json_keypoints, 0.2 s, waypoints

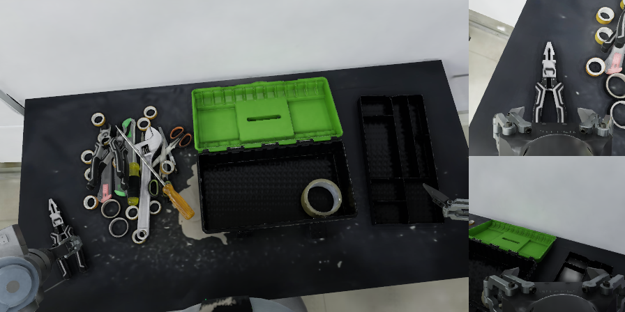R 302 -440 285, 74 33 -59, 40 -92 -1, 103. L 265 386 50, 30 10 -95, 32 -95 0, 85. Camera 145 -18 1014, 30 -3 -95, -11 -99 0
{"right": {"points": [213.2, -478.7, 355.7, 277.2, -383.1, 285.2, 326.3, -496.1, 284.2]}, "left": {"points": [229.4, 374.2, 163.7, 281.9, 336.2, 50.0, 248.8, 435.5, 49.7]}}

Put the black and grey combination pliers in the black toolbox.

{"left": {"points": [237.1, 377.4, 139.3, 288.7, 339.8, 25.1, 256.2, 438.8, 25.4]}}
